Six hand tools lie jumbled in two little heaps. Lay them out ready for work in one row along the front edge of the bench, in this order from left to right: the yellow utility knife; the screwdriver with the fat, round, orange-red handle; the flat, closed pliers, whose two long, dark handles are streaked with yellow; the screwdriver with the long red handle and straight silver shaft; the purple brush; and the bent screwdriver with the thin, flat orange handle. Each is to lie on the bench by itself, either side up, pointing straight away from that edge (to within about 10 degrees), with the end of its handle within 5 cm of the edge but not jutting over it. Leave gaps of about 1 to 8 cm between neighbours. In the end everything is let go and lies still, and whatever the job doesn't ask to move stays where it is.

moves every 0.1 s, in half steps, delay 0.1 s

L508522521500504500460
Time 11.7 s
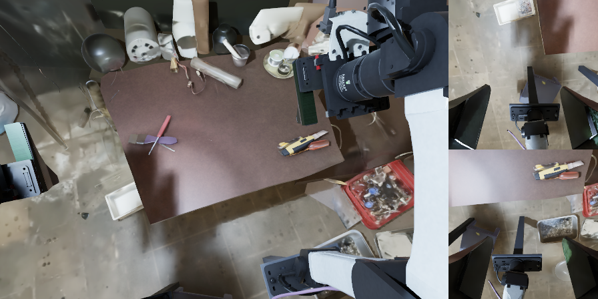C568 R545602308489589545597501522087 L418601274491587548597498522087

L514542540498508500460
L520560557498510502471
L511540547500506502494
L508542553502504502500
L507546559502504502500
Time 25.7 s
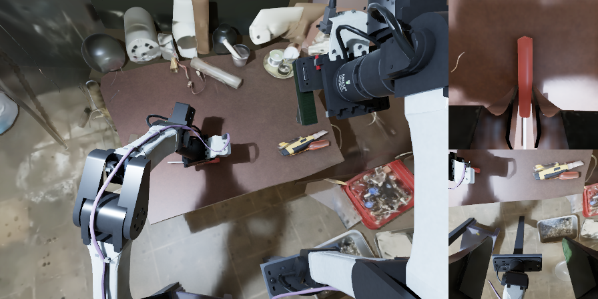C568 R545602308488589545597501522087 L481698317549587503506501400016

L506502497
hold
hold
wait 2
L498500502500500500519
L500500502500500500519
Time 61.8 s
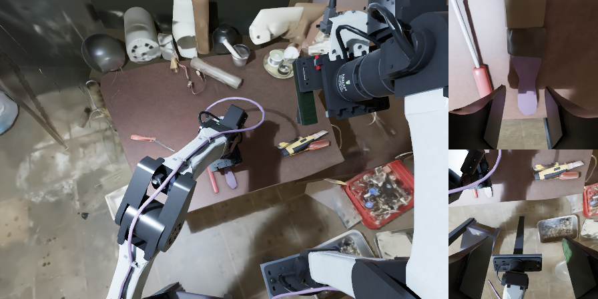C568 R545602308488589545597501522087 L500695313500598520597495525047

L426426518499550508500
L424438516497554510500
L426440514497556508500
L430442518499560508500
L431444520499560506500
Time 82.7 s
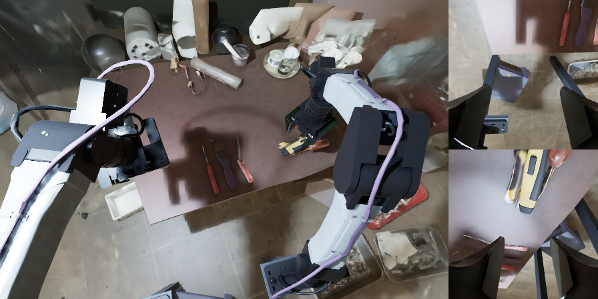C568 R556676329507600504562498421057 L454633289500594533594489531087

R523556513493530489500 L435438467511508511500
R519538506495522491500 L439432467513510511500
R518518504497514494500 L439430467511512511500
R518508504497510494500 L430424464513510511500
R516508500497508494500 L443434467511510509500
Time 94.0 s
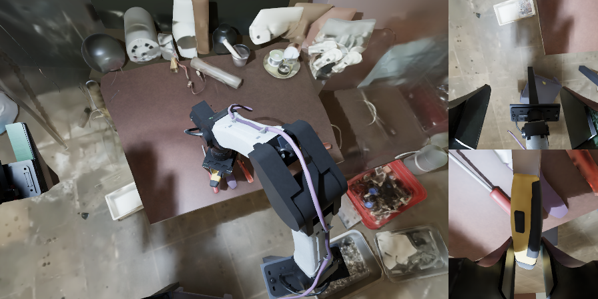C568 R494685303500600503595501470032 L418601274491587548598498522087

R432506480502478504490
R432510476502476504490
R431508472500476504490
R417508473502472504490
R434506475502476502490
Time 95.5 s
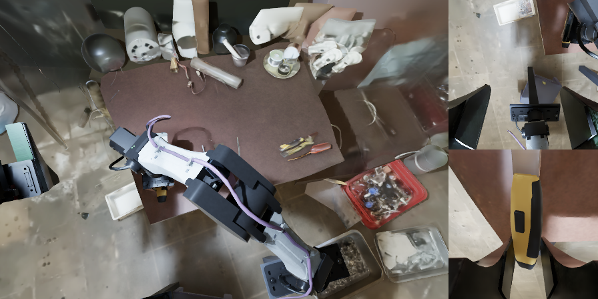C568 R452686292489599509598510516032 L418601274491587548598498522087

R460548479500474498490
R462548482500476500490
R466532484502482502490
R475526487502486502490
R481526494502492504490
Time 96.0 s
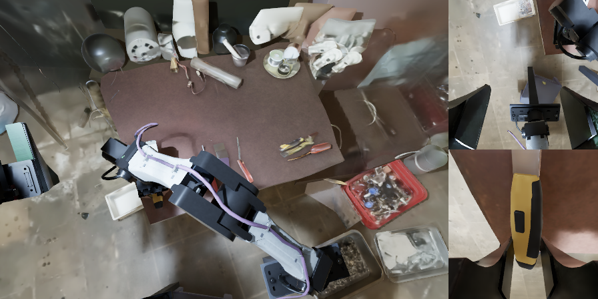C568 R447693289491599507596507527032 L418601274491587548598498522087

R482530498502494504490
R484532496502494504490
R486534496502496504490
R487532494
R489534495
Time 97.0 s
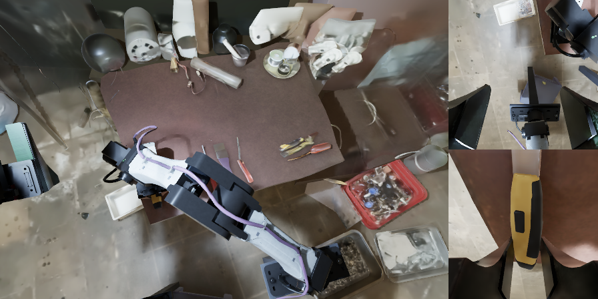C568 R445697290488599508596509528032 L418601274491587548598498522087

R499524488
R501520488
R501514490
R499506494
R498504496
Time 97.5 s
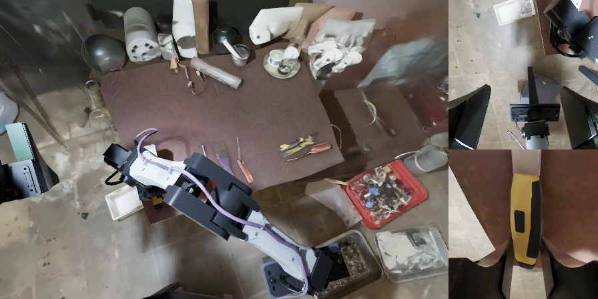C568 R446699289489599508595509529032 L418601274491587548598498522087

R498504496
R498504496
R498504496
R498504496
R498504496
R498504496
R498504496
R498504496
R498504496500498500519
R498504496500498500519
R498504496500498500518
R510506499
R514508500499502494500
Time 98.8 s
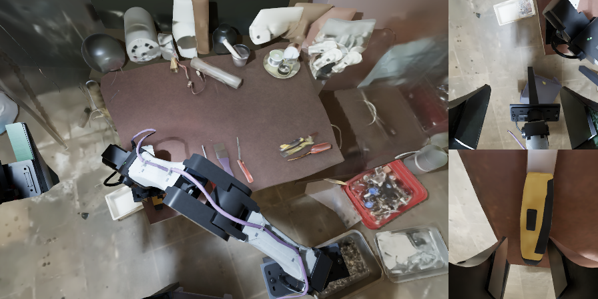C568 R443699288486599507595512531049 L418601274491587548598498522087

R514508500499502494500
R514508500499502494500
R518462500499502494500
R522418502499502494500
R547410509501492494505
R568402520505484494505
R579398529508476499500
R569412534508482501500
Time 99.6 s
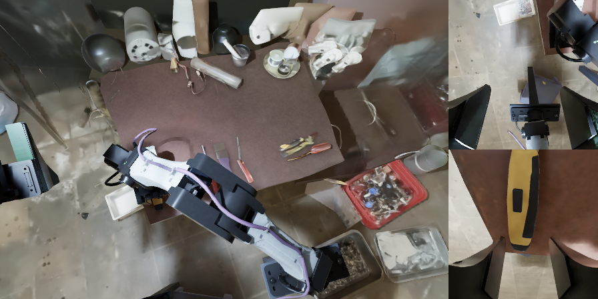C568 R450695287490599505593508536054 L418601274491587548598498522087

R572430536506480501500
R579440533506478499500
R589442532506474499500
R565440533508478503500
R558440539509476507500
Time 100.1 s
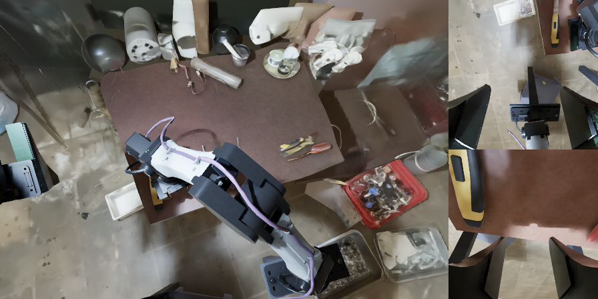C568 R466689290494600504588504548054 L418601274491587548598498522087

R562446537511474507500
R578450537509472505500
R560452535509478505500
R558454541511476507500
R562458539511472507500
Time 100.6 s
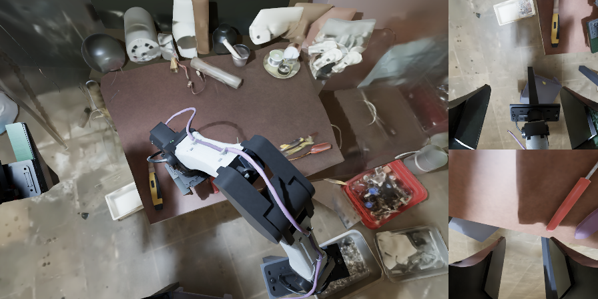C568 R480687294494600503580503560054 L418601274491587548598498522087

R578460539509470505500
R560458537509476505500
R560458539511476505500
R562460537511472505500
R578462537511470505500
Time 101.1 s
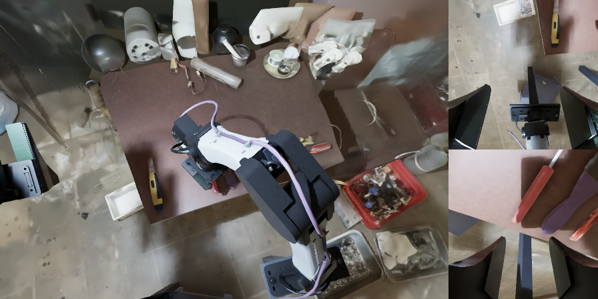C568 R494686298494600503570502571054 L418601274491587548598498522087

R562462535509476505500
R562464537511476505500
R564464537512472503500
R579466535510468503500
R563464533510476503500
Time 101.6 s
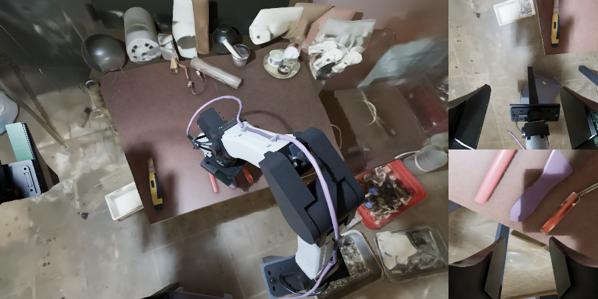C568 R508686302494600503558501581054 L418601274491587548598498522087

R562466535510474503500
R566466536510472503500
R579466535510468503500
R565466531510476503500
R565466531512474501500
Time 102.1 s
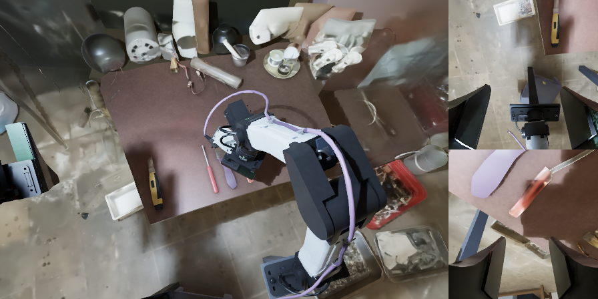C568 R523685307494600503546500589054 L418601274491587548598498522087

R567468532510470501500
R581468533510468501500
R565468531510476501500
R565468527510474501500
R567468530510470499500
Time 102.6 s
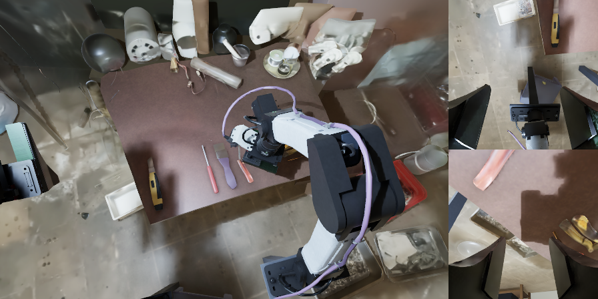C568 R536685312494600503533499594054 L418601274491587548598498522087

R581468531508466499500
R568468526508476499500
R565468527508472499500
R567468530508470499500
R581468535506466499500
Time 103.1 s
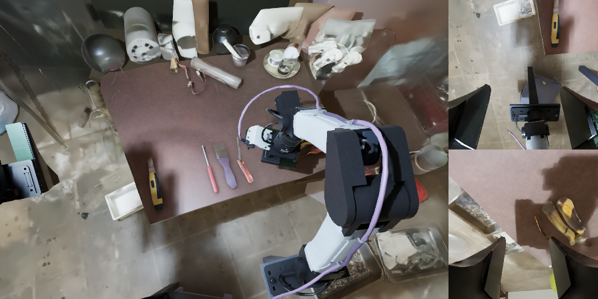C568 R549685316494600504517497598054 L418601274491587548598498522087

R565468529506476499500
R565472529504474498500
R566480521500470498500
R572484522498470498500
R566486518498476498500
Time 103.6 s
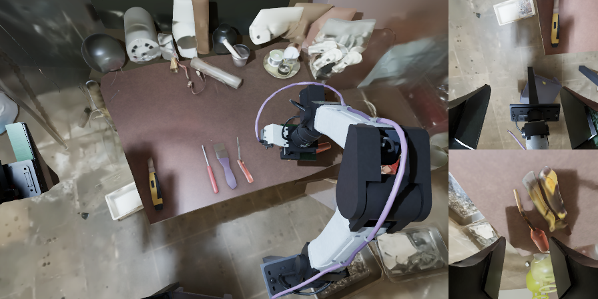C568 R562684322494599508501492600054 L418601274491587548598498522087

R551494512498478498500
R538498506496478500500
R536502506496482500500
R535500510498486500500
R531494510500488500500
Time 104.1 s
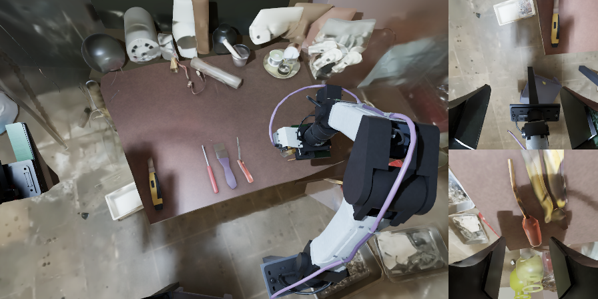C568 R571686324494600506489493599054 L418601274491587548598498522087

R527492511502490500500
R525490513502492500500
R526492515504494500500
R526492517504494500500
R525490515504496500500
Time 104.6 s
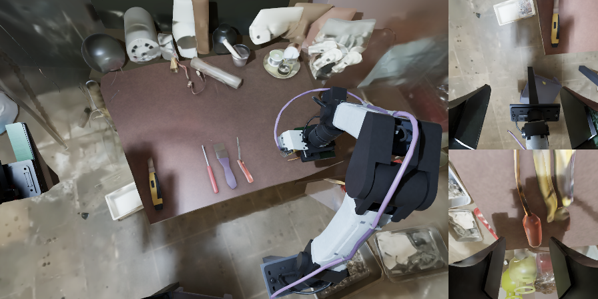C568 R574688324494600505482494598054 L418601274491587548598498522087

R519486514
R515484514
R513484513
R513484513
R513484511
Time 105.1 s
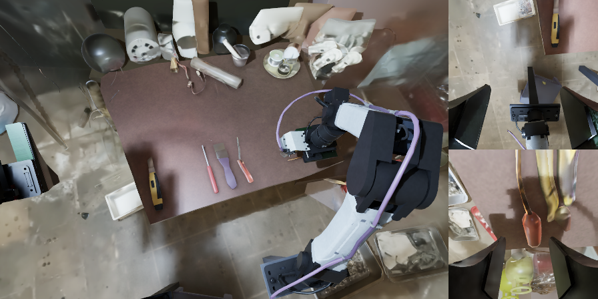C568 R575689325494600505480494598054 L418601274491587548598498522087

R509486507
R504492498
R500494496
R499496494
R499496494
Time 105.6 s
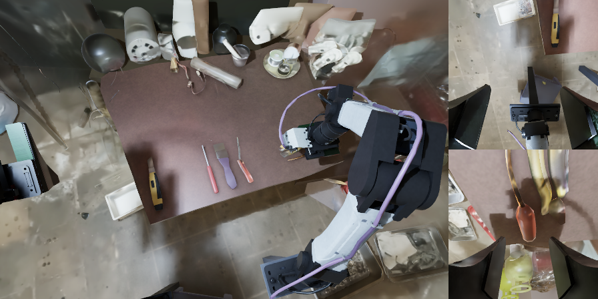C568 R577688327494600507481492598054 L418601274491587548598498522087

R499496494
R500496496
R500496498
hold
R500496502
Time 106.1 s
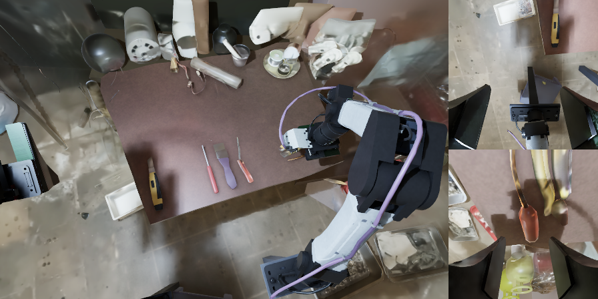C568 R577688326494600506481493598054 L418601274491587548598498522087

R500496502
R500496502
R500496502
R500496502
R502496502
hold
R511520509508502503500
R521544514515502508500
R518560516515502508500
R509574511509500505500
R495570508
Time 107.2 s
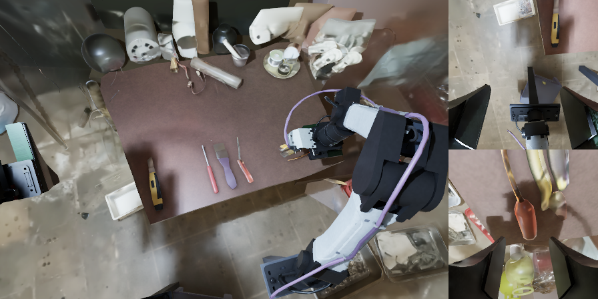C568 R580690328492599512484487598054 L418601274491587548598498522087

R492560503
R492548501
R492542499
R491540495
R489538491
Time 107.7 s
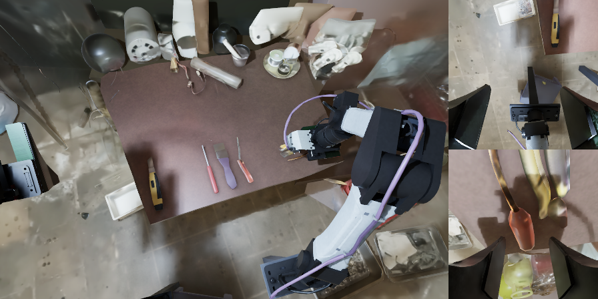C568 R581694330491599515484484597054 L418601274491587548598498522087

R489536491
R491536489
R491536487
R491530489
R492516495
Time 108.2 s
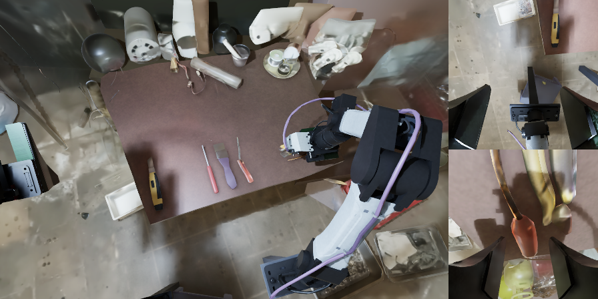C568 R580698329491599513484485598054 L418601274491587548598498522087

R496504504
R498502504
R496502502
R496502502500498500460
R496502502500500500460
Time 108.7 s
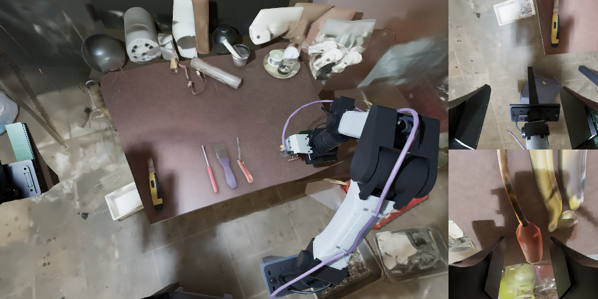C568 R580699328490599513483486598046 L418601274491587548598498522087

R498500502500500500461
R498500498498500500474
R498500498498500500474
R498500498498500500474
R500478498
R500456498
R498424498
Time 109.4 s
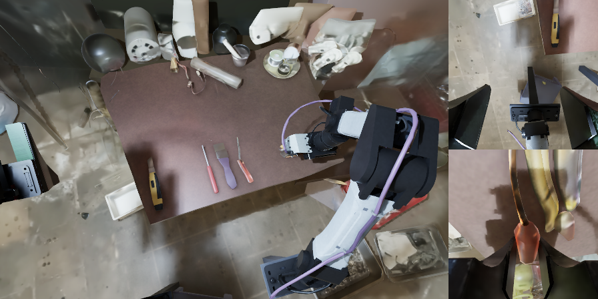C568 R580699329490599513483485597026 L418601274491587548598498522087

R500392498
R505396509
R508414515508502497490
R507444509506502499490
R504462500
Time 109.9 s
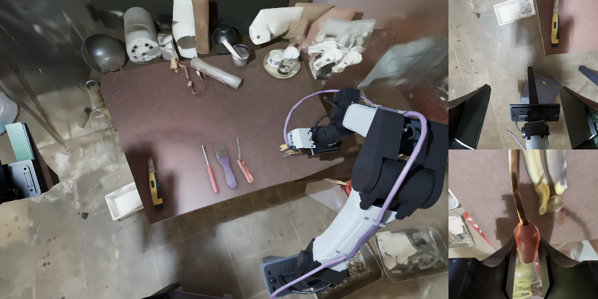C568 R579690328490599511482487598026 L418601274491587548598498522087

R506464505
R507462509
R507464511506502499490
R507468513506500499490
R505482511
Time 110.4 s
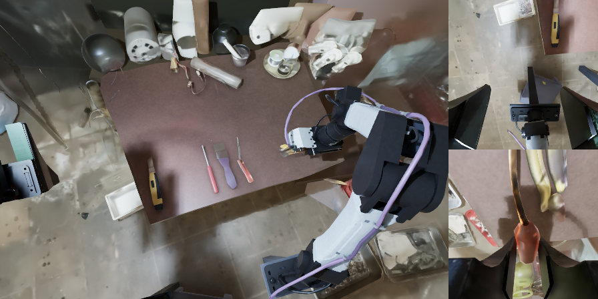C568 R579687328490599511482487598026 L418601274491587548598498522087

R502496502
R500504498
R500504498
R500504500
hold
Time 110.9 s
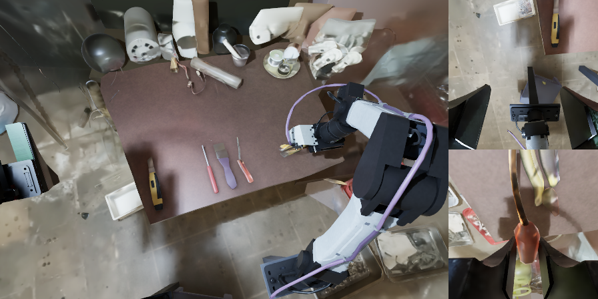C568 R579685329490599513482486597026 L418601274491587548598498522087

hold
R500504500
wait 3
R471504489498510500490
R444504480498522502490
R423504469496530504490
R413498466496536502490
R421492473498542500490
R426492474500546498490
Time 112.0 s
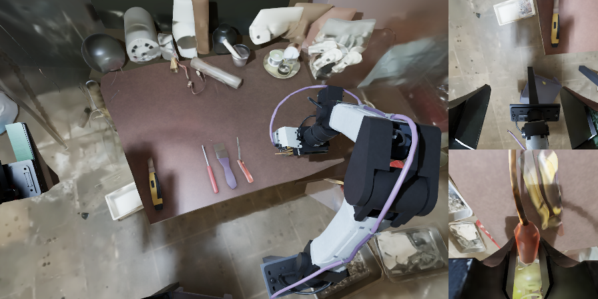C568 R566686324488599508491490599026 L418601274491587548598498522087

R429496470498548498490
R429498466498550496490
R429498468498550496490
R458498477501540494490
R458496479501540494490
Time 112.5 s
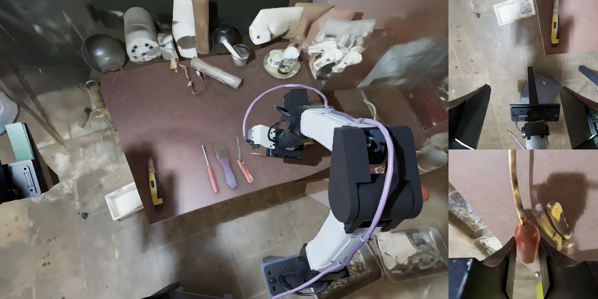C568 R548686319487599506511495599026 L418601274491587548598498522087

R452498477501542494490
R439498471501544494490
R450498478503534494490
R452496479502538496490
R450496478502540496490
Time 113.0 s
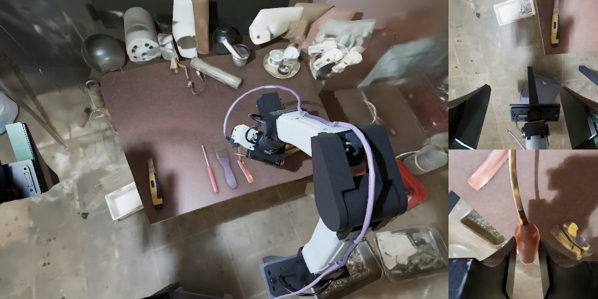C568 R535686314488599505527498596026 L418601274491587548598498522087

R438496477503544494490
R450496482503534494490
R447496486503538494490
R445496488503542494490
R433498486503544494490
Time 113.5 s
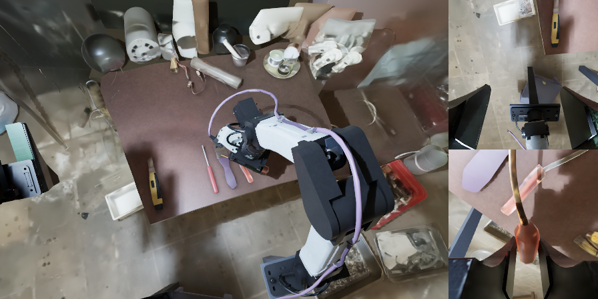C568 R523685309489599504543501590026 L418601274491587548598498522087

R447502486501534494490
R450510480497536494490
R450514476493540491490
R439516473493544491490
R451516474495536491490
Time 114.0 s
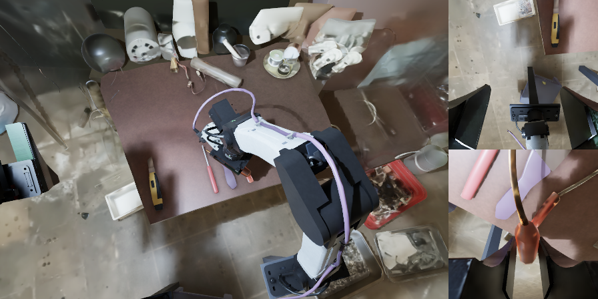C568 R508683306488599506558502582026 L418601274491587548598498522087

R451516474495536491490
R450516476493540489490
R438516477493542489490
R452516479495536489490
R453518475495536489490
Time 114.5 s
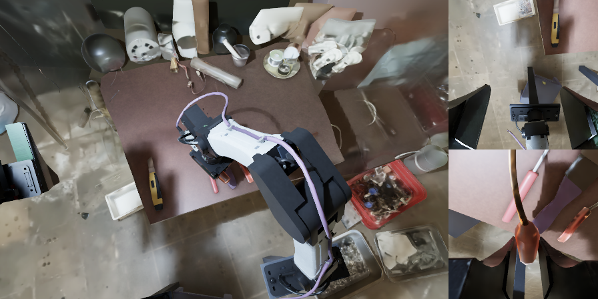C568 R493683302488599505570505571026 L418601274491587548598498522087

R451518474495540489490
R436520475495542487490
R452520479495534489490
R450520478495536489490
R452522477495538487490
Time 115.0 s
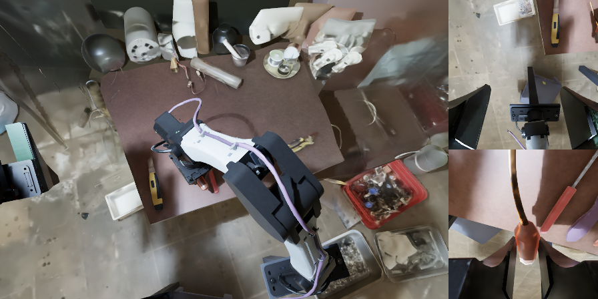C568 R479683298489599504581507559026 L418601274491587548598498522087

R436524477495542487490
R452524479495534487490
R456536477495534487490
R468546482495536487490
R467554486495536487490
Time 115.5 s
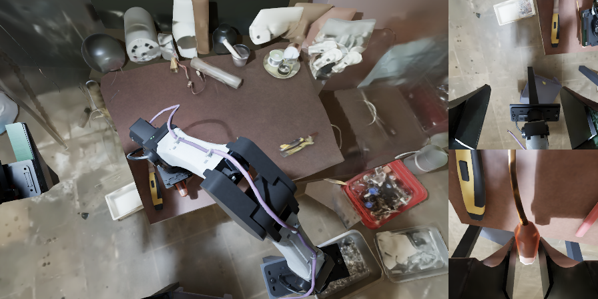C568 R465684294489599502589509544026 L418601274491587548598498522087

R471552489497534488490
R481542488499526488490
R493542493501518488490
R506544499501514488490
R512550501501510488490
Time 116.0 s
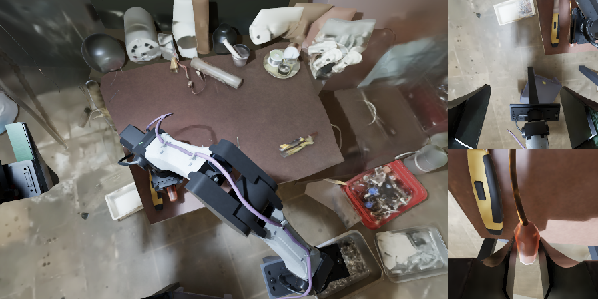C568 R458689292491600501594509532026 L418601274491587548598498522087

R514550504503508490490
R511548505503506490490
R509548505505506492490
R509552505505506492490
R509550505505506492490
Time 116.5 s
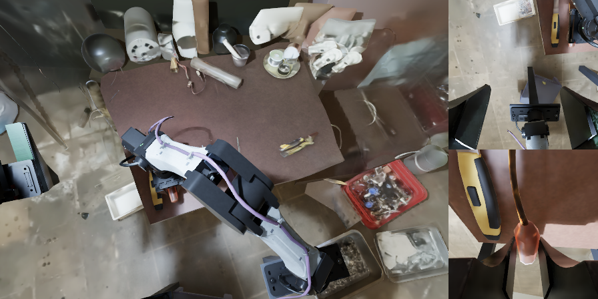C568 R459692292492600500595508531026 L418601274491587548598498522087

R512546503505506492490
R514544502503506490490
R516542502503506490490
R516540502503506490490
R516538502503506490490
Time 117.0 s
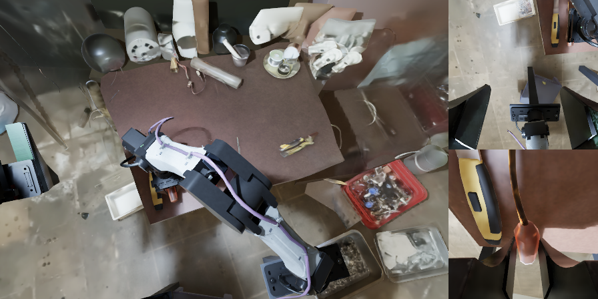C568 R458693292491600500595508531026 L418601274491587548598498522087

R516538502503506490490
R516534500503506490490
R512522499503504494490
R506508501
hold
